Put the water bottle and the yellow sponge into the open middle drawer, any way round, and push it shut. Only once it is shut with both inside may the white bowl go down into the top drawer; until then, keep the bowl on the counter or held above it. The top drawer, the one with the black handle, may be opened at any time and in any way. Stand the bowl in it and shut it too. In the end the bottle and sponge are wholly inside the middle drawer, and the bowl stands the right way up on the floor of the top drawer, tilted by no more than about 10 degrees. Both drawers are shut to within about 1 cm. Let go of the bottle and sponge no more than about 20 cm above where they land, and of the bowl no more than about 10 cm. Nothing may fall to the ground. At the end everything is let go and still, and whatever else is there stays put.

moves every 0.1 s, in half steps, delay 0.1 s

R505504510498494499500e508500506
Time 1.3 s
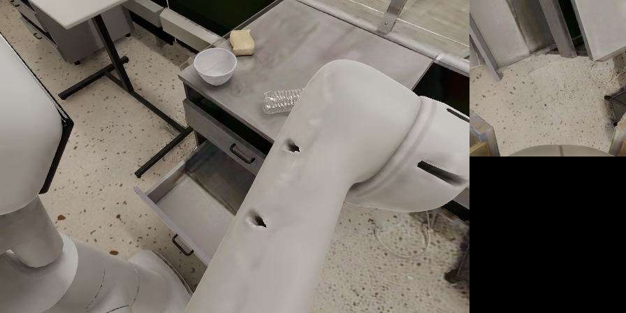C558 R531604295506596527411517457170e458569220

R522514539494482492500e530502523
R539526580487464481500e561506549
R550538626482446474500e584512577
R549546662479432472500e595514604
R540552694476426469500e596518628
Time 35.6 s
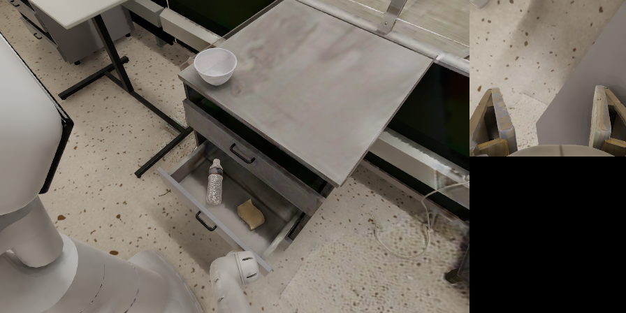C558 R499744285499599517488517402099e496601217

R523500532507502501500
R521500531506502500500
R521500531507502498500
R521500531508502499500
R521500531507502501500
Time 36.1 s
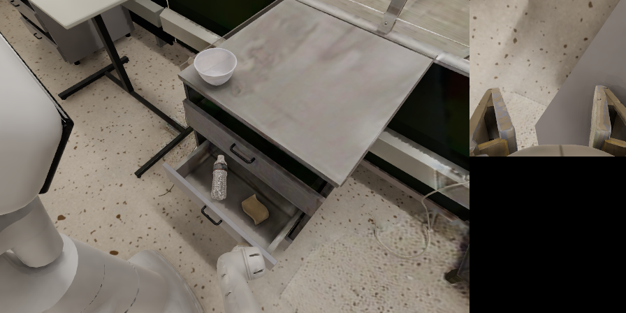C558 R504745290499598522486521403099e499604219

R523500532507502501500
R521500531506502500500
R519500530506502500500
R521500531506502500500
R524500531507502501500
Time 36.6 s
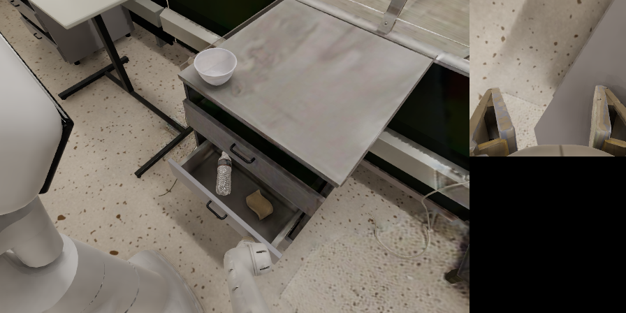C558 R508745296499597525484525404099e502606220

R524498531507502501500
R521498528506502500500
R521500528506502500500
R521500531508502499500
R523500532508502499500
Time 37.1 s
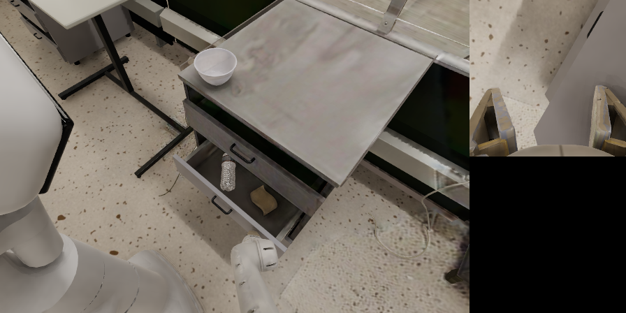C558 R513746302499595530483529406099e505609221

R523498532506502500500
R522498529506502500500
R522498529506502500500
R522500529507502501500
R521500531507502501500
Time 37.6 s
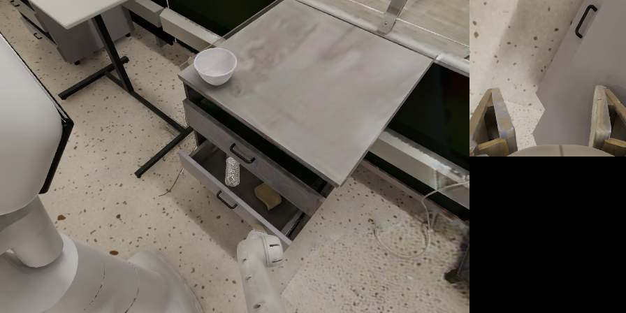C558 R517746307499594534481533408099e507612223

R521500531506504500500
R521500528506502500500
R521500528506502500500
R521500528507502501500
R522500529507502501500
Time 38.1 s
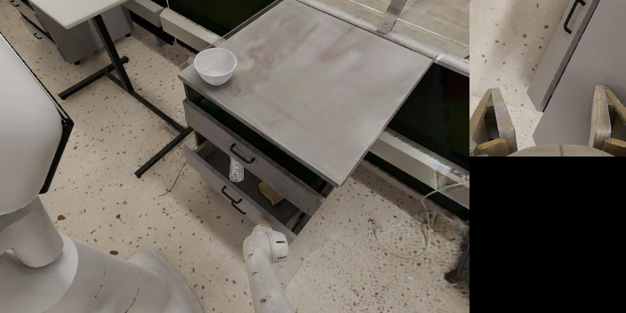C558 R522747313500593538480537409099e510614225

R524500531506504500500
R521500528506502500500
R521500528506502500500
R521500528506502500500
R522498529506502500500
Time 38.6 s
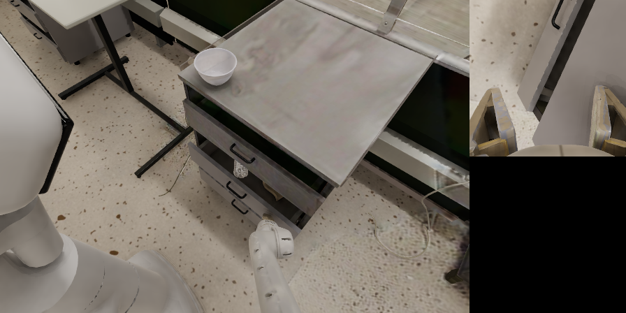C558 R526747319500591541478540411099e512617227

R519498524506502500500
R514498520
R513498516
R513498516
R513498516
